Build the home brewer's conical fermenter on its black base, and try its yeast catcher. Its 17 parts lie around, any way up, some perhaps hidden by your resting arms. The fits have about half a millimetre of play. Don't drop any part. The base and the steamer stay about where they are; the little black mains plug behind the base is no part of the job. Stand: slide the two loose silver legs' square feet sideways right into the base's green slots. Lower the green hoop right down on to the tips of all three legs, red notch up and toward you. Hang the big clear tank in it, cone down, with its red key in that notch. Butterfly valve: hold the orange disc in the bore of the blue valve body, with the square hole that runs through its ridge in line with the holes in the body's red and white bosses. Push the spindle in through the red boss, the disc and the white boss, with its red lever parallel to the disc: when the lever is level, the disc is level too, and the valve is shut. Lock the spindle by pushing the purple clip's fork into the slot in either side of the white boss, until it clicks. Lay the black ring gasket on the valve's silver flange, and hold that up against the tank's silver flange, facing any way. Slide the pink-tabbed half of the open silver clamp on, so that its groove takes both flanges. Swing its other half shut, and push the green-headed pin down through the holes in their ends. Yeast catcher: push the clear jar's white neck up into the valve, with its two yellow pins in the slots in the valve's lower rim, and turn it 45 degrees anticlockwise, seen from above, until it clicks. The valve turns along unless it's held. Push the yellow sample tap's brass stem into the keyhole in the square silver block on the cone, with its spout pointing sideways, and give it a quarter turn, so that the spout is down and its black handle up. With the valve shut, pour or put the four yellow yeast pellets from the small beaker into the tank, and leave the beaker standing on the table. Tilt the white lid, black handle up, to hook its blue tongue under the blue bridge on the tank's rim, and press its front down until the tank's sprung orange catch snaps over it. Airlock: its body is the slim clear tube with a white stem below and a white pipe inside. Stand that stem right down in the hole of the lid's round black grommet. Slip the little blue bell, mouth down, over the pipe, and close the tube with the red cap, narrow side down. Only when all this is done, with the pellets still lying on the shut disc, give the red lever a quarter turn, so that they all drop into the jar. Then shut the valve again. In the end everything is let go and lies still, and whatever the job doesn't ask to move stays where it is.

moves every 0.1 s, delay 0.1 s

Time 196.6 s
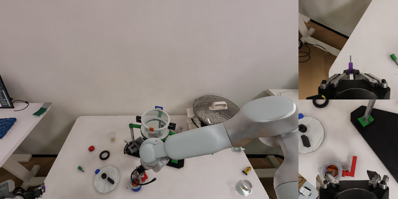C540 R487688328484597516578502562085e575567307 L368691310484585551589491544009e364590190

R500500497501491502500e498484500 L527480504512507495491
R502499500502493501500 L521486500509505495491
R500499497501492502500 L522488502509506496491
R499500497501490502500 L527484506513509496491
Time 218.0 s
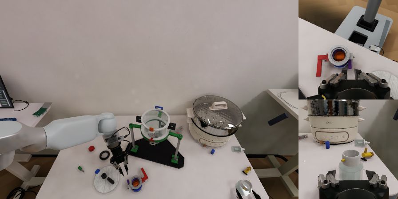C540 R615703314507533594600500492076e595622174 L466691324524588458412502453018e394582299

R501503508
R501502507
R501502504
hold
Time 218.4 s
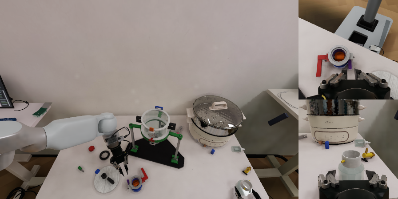C540 R615704317507533594600500492076e595623176 L466691324524588458412502453018e394582299

hold
hold
R500500500500500500460
R500500500500500500460
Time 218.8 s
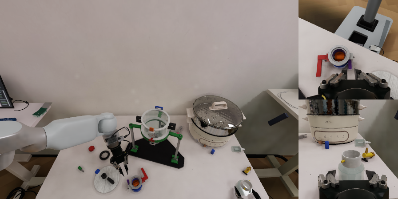C540 R615704317507533594600500492067e595623176 L466691324524588458412502453018e394582299

R500500500500500500460
R500500500500500500460
R500500500500500500460
R500500500500500500460
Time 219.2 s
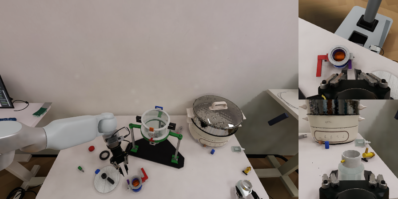C540 R615704317507533594600500492063e596622176 L466691324524588458412502453018e394582299

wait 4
R500485500
R500470500
R487468501501494499490
R473478499501488499490
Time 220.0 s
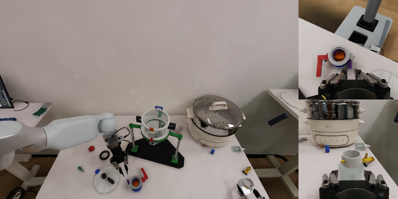C540 R613696317505533594600500495063e598619174 L466691324524588458412502453018e394582299

R465490498500485500490
R464495499500484500490
R476498499500489500490
R476500499500489499490
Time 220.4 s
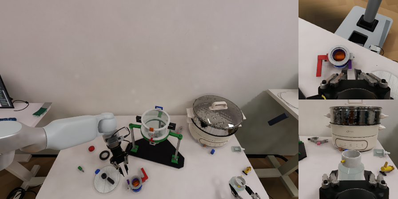C540 R600693317486533594599501514063e602615175 L466691324524588458412502453018e394582299

R468501499500486499490
R475501500500489500490
R476500502501489500490
R469500501500486500490
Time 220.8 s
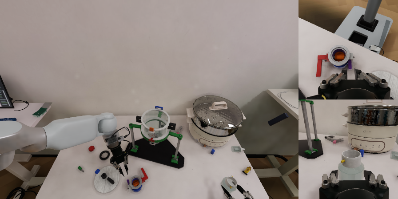C540 R590694316471533590595500531063e606614178 L466691324524588458412502453018e394582299

R475500501500489500490
R475499502501489500490
R467501500501486500490
R474499502501489500490
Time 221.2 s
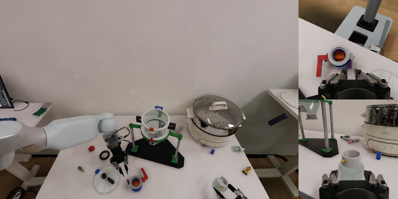C540 R577695316455533583588501548063e609614183 L466691324524588458412502453018e394582299

R475498503500488500490
R468500501500485500490
R475499502501489499490
R475499503501489500490
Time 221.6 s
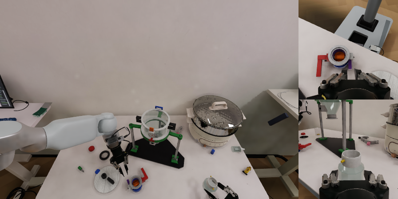C540 R566695316442533574579500562063e611616189 L466691324524588458412502453018e394582299

R467500501501486500490
R475499503501489500490
R474498503501489500490
R468500501500486500490
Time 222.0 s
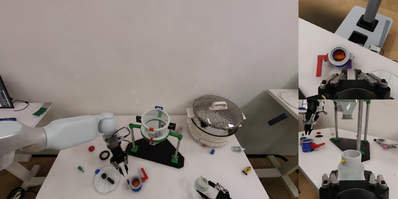C540 R555696316430533563567500574063e612619195 L466691324524588458412502453018e394582299

R474498503501489500490
R475498505501489500490
R468500502500485500490
R474498504501489500490
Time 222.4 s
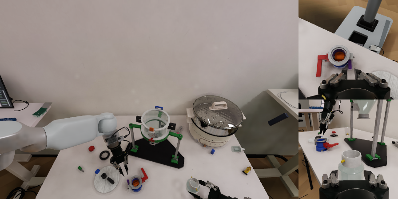C540 R543697315419534548551501586063e612622203 L466691324524588458412502453018e394582299

R473497506502489501490
R466500501500486501490
R472498504501489501490
R473496506501490501490
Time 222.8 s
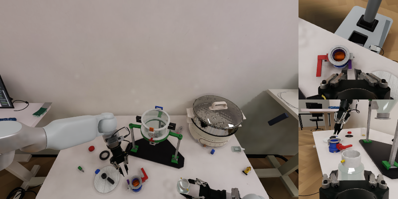C540 R532696315412533534536500593063e610627212 L466691324524588458412502453018e394582299

R473499502501489500490
R471498503501489501490
R483498504501494501490
R486498504500495501490
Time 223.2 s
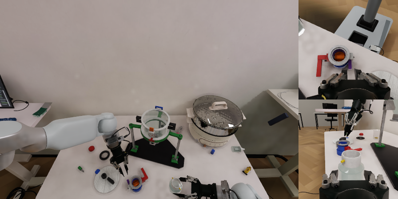C540 R523697315408533522523500597063e607631220 L466691324524588458412502453018e394582299

R486499501500494500490
R484498503501495500490
R487498503501496501490
R489499501500496501490
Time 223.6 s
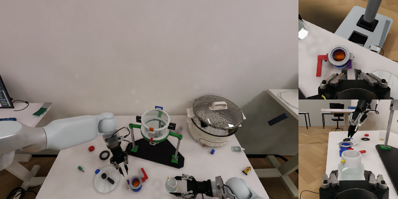C540 R519697315407533515516500599063e605633224 L466691324524588458412502453018e394582299

R490499501500497500490
R490499502500497500490
R490499501500496501490
R492498501500497501490
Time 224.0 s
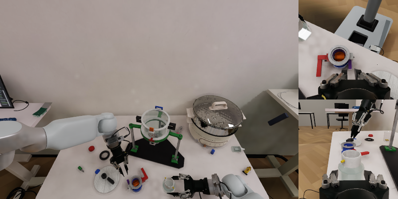C540 R516697315406533510511500599063e604634227 L466691324524588458412502453018e394582299

R495498502
R497499501
R498499500
R498499500
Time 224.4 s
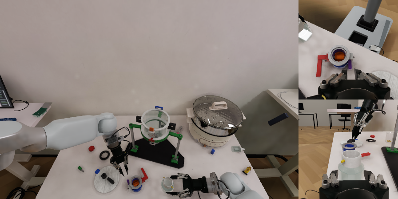C540 R515697316406533509510500599063e603635228 L466691324524588458412502453018e394582299

R498499500
R498499500
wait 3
R500505500
R500510500
R500508500
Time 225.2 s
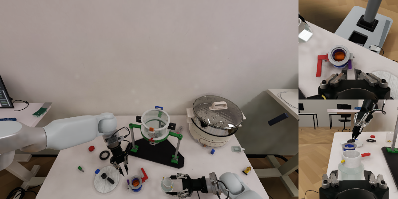C540 R514698316406533509510500600063e602635229 L466691324524588458412502453018e394582299

R500507501
R500507501
R500509500
R500508500
